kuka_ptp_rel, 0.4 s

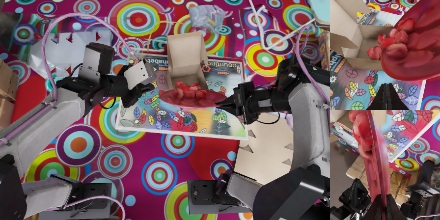R joints -22 77 64 -81 -44 44, 229 -198 405, 22 66 -72, -87 -20 -45, 4. L joints -20 82 49 -13 41 34, 298 -1 376, 25 -80 -54, -95 -31 1, 0. Camera 1 1 944, 37 -7 -93, -3 -100 7

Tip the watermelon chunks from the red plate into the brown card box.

R: PTP_REL {A1 5.50, A2 6.78, A3 11.91, A4 -6.02, A5 4.76, A6 9.50}
R: GRIP(0.0)
